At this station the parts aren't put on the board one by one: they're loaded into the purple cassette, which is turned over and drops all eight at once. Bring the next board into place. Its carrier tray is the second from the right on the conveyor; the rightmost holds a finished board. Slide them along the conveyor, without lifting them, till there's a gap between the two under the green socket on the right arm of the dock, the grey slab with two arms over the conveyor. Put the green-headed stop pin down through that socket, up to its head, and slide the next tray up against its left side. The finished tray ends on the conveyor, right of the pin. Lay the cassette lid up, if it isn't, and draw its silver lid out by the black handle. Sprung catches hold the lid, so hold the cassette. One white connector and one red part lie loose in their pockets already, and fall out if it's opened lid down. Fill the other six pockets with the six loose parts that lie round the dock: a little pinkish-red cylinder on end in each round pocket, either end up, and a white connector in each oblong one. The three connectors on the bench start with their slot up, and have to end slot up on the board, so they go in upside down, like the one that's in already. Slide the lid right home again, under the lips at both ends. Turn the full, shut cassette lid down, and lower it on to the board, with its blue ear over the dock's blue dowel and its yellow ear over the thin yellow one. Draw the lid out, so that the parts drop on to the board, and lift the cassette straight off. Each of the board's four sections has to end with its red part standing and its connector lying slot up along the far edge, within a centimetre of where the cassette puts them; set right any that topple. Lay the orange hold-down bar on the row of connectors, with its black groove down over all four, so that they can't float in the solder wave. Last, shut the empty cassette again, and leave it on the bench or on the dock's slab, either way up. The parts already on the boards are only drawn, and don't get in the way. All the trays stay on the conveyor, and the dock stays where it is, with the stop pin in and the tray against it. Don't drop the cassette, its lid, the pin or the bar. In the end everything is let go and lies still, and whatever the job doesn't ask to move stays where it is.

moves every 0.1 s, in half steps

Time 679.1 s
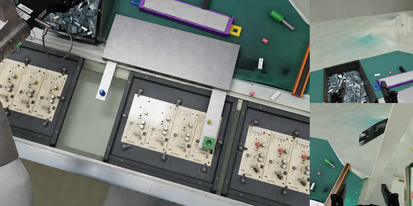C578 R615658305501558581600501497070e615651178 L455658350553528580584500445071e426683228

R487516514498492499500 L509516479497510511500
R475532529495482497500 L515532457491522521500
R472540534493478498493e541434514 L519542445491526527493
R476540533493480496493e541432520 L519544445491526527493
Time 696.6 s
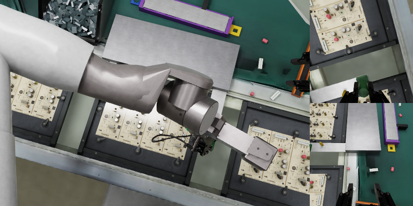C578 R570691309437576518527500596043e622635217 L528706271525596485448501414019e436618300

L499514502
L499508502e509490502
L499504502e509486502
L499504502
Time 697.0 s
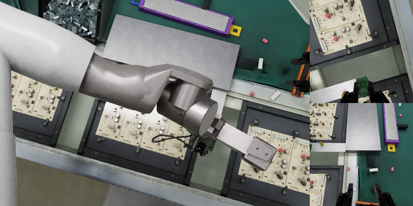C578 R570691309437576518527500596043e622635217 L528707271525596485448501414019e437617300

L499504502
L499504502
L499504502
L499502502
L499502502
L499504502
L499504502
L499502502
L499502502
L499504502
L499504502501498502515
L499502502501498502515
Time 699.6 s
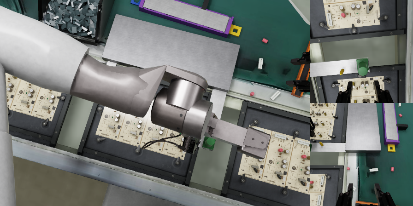C578 R570691309437576518527500596043e622635217 L519704275516599495467500405044e434617300

L488504503501492504500e507474502
L489504505501494504500
L488504503501494504500
L492502502
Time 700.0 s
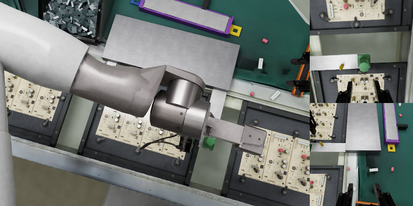C578 R570691309437576518527500596043e622635217 L516705276514599497472500404044e435615300

Le509472502
L501498498e511470501
hold
hold
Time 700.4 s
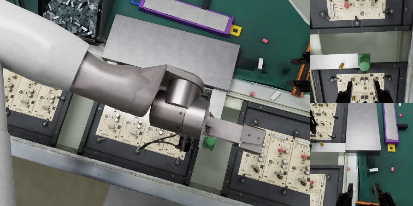C578 R570691309437576518527500596043e622635217 L516705276514599496472500404044e436612300

L501498498
L501498498
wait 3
L501522498
L501540498
L497546497
L499528498e523478502
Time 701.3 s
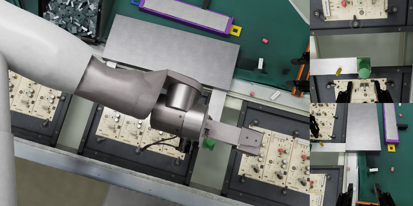C578 R570691309437576518527500596043e622635217 L517711275514599496472500404044e437614301

L499522498e528464503
L498520509
L496518507
L499508502e513486501
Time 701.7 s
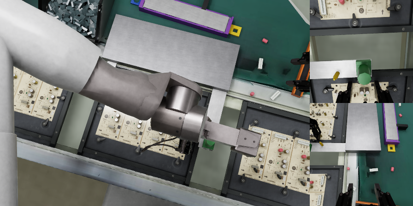C578 R570691309437576518527500596043e622635217 L516714275514599496472500404044e441610301

Le512484499
L507500502
L512500499
L514500498
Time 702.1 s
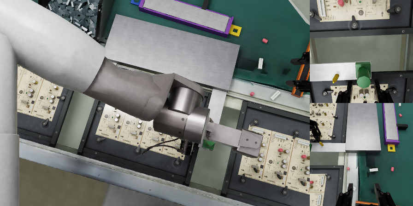C578 R570691309437576518527500596043e622635217 L518715275514599496472500404044e444608301

L510500499500496500500e524476498
L506500500500492500500e524474498
L505500505502486499500
L505500503502480499500
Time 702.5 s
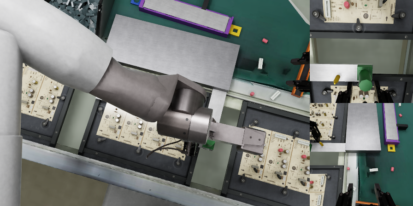C578 R570691309437576518527500596043e622635217 L519714275514599497480500402044e447606300

L508500500502480499500
L508500498500480500500e512498499
L510502497499480498500e514496498
L500500500500500500500
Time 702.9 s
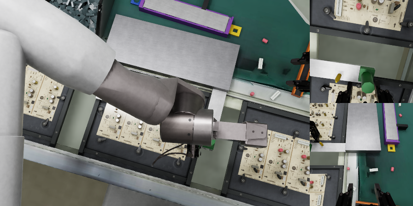C578 R570691309437576518527500596043e622635217 L520714274514599499490500400044e448606301

L500500500500500500500
L496502499498494501500
hold
hold
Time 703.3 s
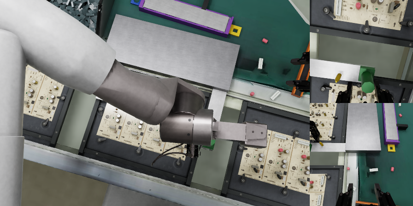C578 R570691309437576518527500596043e622635217 L519714274514599499491500400044e448605300

hold
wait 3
L488498503501492512500
L477496506500488525500
L488496507503494518500
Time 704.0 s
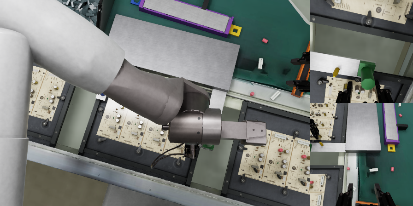C578 R570691309437576518527500596043e622635217 L516714274504600499497499400044e451604300

L501500510503498505500
L499508504e515490496
L499506502e514490496
L499502504
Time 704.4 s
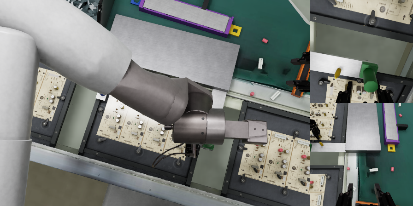C578 R570691309437576518527500596043e622635217 L516715275503600499497499400044e454603300

L507500502
L512500499
L512498497
L514498496
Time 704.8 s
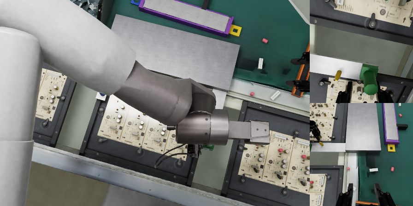C578 R570691309437576518527500596043e622635217 L517715275502600500497500400044e456603299

L515498496
L515498496
L515500496
L512500497
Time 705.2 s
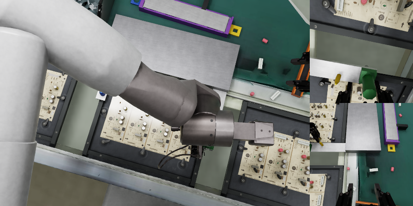C578 R570691309437576518527500596043e622635217 L519715274502600500497500400044e457603299

L508500498
L508500498
L508500498
L508498498
L508498498
L508500498
L508500498
L508498498
L508498498
L508500498
L508500498
L508498498
L495468514499494498500
L481436528501490498500
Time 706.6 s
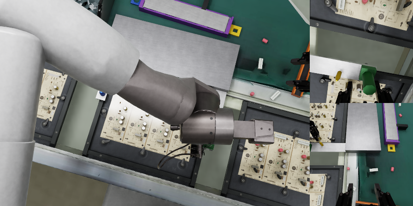C578 R570691309437576518527500596043e622635217 L518712275502600499500499400044e456601299

L484444558505482495500
L497470573506474492500
L500486568505474495500
L498488569505474495495
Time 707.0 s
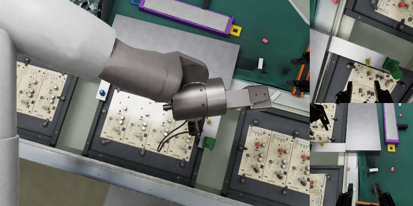C578 R570691309437576518527500596043e622635217 L516706287506600503515502401044e447596299

L499486573505472495495
L496488571505474495500
L498488571507474494495
L497488573507472494500
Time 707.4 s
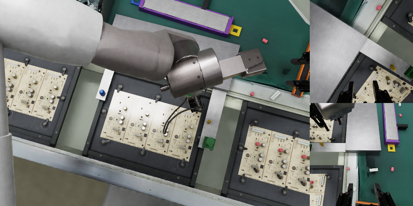C578 R570691309437576518527500596043e622635217 L516704300509599507533504406037e443595299

L498488569505476495500
L500490570505474495500
L503492574504470493500
L503494567505474495500
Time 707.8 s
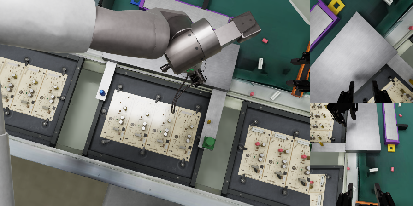C578 R570691309437576518527500596043e622635217 L517702314512599512550505414036e441596299

L503496565505474495500e489528505
L508498570505472495500e492536508
L509500558502476493500
L514500558504476493500
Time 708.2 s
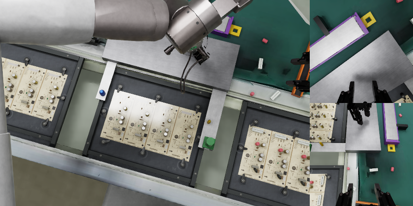C578 R570691309437576518527500596043e622635217 L518701327513598518565505424036e441601300

L516500566504472493500
L515500558505476495500e505542505
L517502557505476495500e506554507
L522508558502472491500
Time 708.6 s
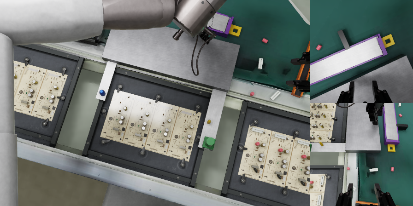C578 R570691309437576518527500596043e622635217 L521701339513596523578505437036e443608301

L519506555502474491500
L519504555502476493500e519550501
L519504557503474495500e523560500
L521508548500476494500
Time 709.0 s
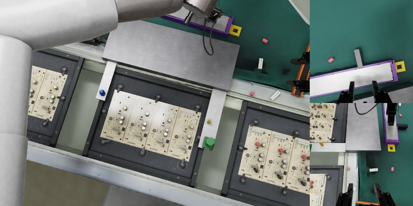C578 R570691309437576518527500596043e622635217 L524702351512595528588503452036e447616301

L515504525501486496500
L511502524501488496500e510536497
L509502527501488496500e511544495
L512506522498488494500
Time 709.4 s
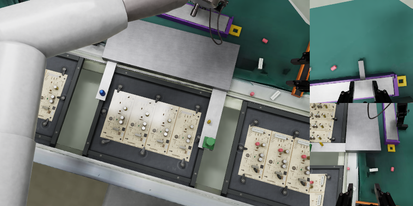C578 R570691309437576518527500596043e622635217 L526703357512594530592501460036e450622300

L510504516499490496500
L508502514501492498500
L506502513501494498500e511534493
L506502513502494499500e510540491
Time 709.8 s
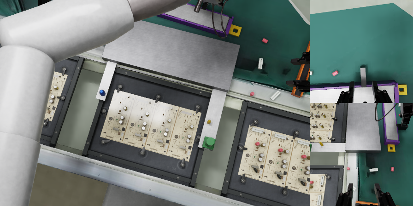C578 R570691309437576518527500596043e622635217 L527703361511594533594501465036e453625299

L508506506497494497500
L510502508497494497500
L505500511
L503500503e505514497
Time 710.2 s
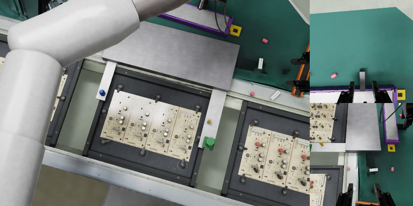C578 R570691309437576518527500596043e622635217 L528703362511594533595500468036e455628299

Le499514496
L503502497
hold
hold
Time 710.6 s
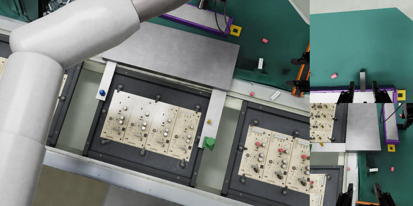C578 R570691309437576518527500596043e622635217 L528703362511594532595499468036e455630298

hold
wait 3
L501518504
L503536510502502501500
L501542510
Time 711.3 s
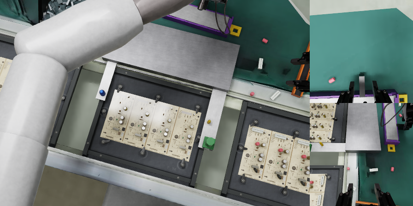C578 R570691309437576518527500596043e622635217 L529707364512594533594499467036e457631298

L500538508
L500522506498498501464
L496510501498498501464e505512495
L498502501500500500477e499510498
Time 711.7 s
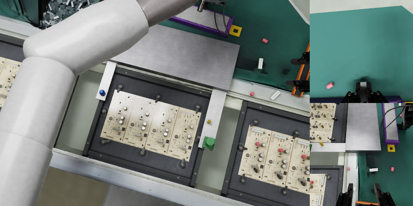C578 R570691309437576518527500596043e622635217 L529711365511594533595500468012e460633297

L501502498500500500489
L499500498500500500489
L499500498500500500489
L499470498
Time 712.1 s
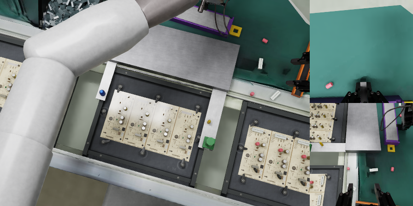C578 R570691309437576518527500596043e622635217 L529710364511594532595500467012e459633297

L498440501
L499432502502512499490
L496446499502520499490
L490466492502528499490
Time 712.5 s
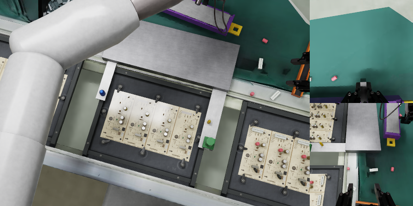C578 R570691309437576518527500596043e622635217 L528701362514594531591500458012e454629298

L489474490502532499490
L486482487502534499490
L486486487502536499490
L484488486502538501490
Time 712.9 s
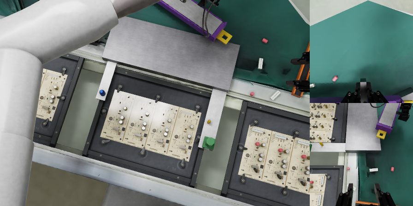C578 R570691309437576518527500596043e622635217 L527698359523594526577499436012e446627299

L484490486502538501490
L485490483500540500490
L483492484500540500490e469446506
L482492486502538501490e474434505
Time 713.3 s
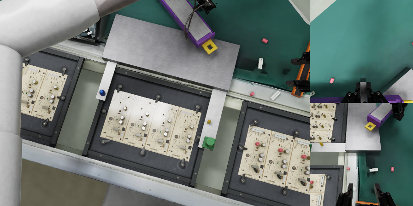C578 R570691309437576518527500596043e622635217 L525698354530594518555498416012e439621300

L479490491505538503490
L480490489502538501490
L482490488502540501490
L482490488502538501490
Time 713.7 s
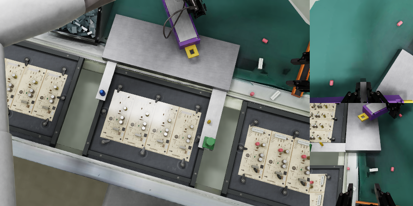C578 R570691309437576518527500596043e622635217 L522697350533594509528499404012e436612300

L482490488502538501490
L482492488502540501490
L482492488502538501490
L482492488502538499490
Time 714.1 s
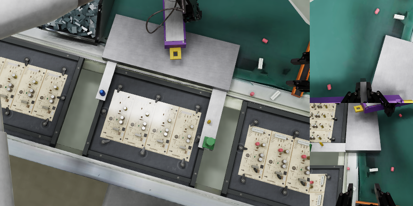C578 R570691309437576518527500596043e622635217 L520696346534594499500499400012e435607300

L485492490502538499490
L483492490502538501490
L485492490502538501490
L488492487502538499490
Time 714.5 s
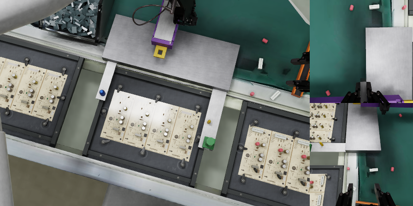C578 R570691309437576518527500596043e622635217 L517696342533594490471500404012e436604300

L488492487502538499490
L488492487502540499490
L488492487502540499490
L488492487502538499490
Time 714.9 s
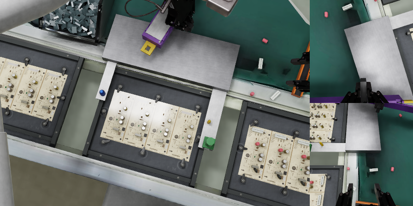C578 R570691309437576518527500596043e622635217 L515695338529594481445500417012e437603300

L488492487502538499490
L488492487502540499490
L488492487500540500490
L490494486500538500490
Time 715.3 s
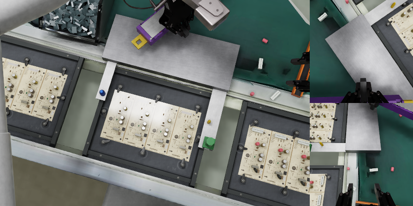C578 R570691309437576518527500596043e622635217 L512694334522594473423500436012e440603300

L490496486502538499490
L489496482502540499490
L489494482500540500490
L489496482500538500490
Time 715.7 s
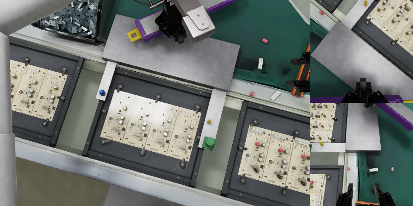C578 R570691309437576518527500596043e622635217 L509694330513594469408500461012e443603300

L490496484500538500490e526482497
L491496484500538500490e530478496
L487494489502538501490
L487496489502538499490
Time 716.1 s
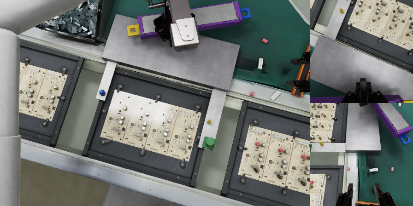C578 R570691309437576518527500596043e622635217 L507694326504594466401500488012e447601300

L490496486502538499490
L491498484502536499490e520484497
L493500483499536498490e522484496
L488506487500534500490
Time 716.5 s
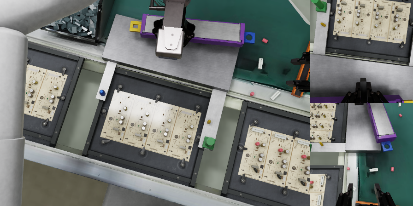C578 R570691309437576518527500596043e622635217 L505694323495594466401500514012e451600299

L489512490502532499490
L497518490500520500490
L504520491498508499490
L503518497
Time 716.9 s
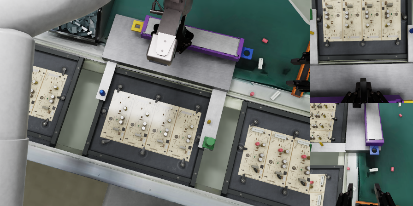C578 R570691309437576518527500596043e622635217 L503698322491594467403500526012e452602300

L502514499
L502512499
L504510499
L504510499500502500490
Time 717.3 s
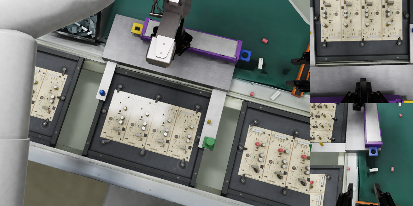C578 R570691309437576518527500596043e622635217 L503701322490594467404499526012e452604300

L504510499
L504506499
hold
L504498501
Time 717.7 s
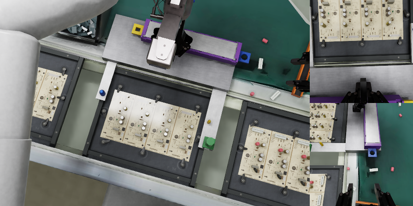C578 R570691309437576518527500596043e622635217 L503702322490594467404499527012e453605300

L504498499
L502498499
L502496499
L502496501
L502496501
L502496501
L502496501
L502496501
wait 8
R478508518496500493500 L500506500
R457516534494500487500 L499510498
R442514540496498486500 L499512496
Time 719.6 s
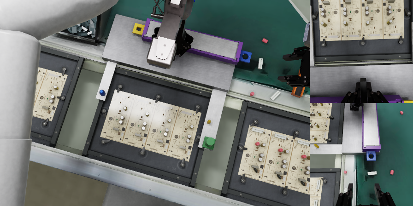C578 R565693313442580516528501596043e620635222 L503702322491594468404500527012e453605300

R465508526500498492500 L499510496
R473508522500498494500e488486534 L499508498
R477510523498500492500e489482536 L499508498
R475508521498500492500 L499508498
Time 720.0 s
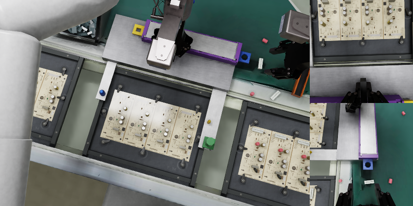C578 R560695317446583515527500596043e617634229 L503704322491594467404500527012e453605300

R478504520498500494500 L499508496
R483506515498500494500 L499506498
R486504510 L501506498
R488504509499500496500e494484518 L501506498
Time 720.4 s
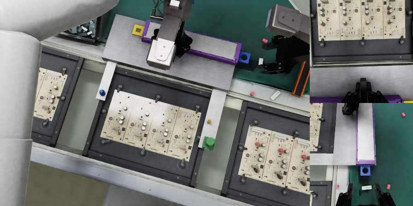C578 R556696320449585514527500596043e615634234 L503704322491594467404500527012e453606300

R490506511e495480520 L501506496
R490502511499498496500 L501506496
R492502508499498496500 L501506496
R493502506 L499504496
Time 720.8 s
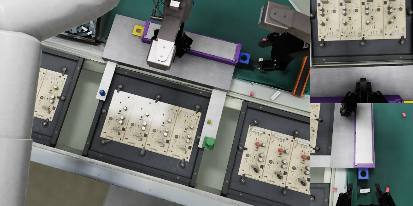C578 R555696321450586513527500596043e614631236 L503705322491594467404500527012e453606300

R497502503 L501504496
L501504498
hold
hold
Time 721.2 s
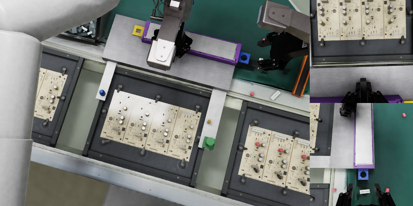C578 R554697322451586513526500596043e614631237 L503705322491594467404500527012e453606300

L499502496
L499502496
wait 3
R486526504
R471552508
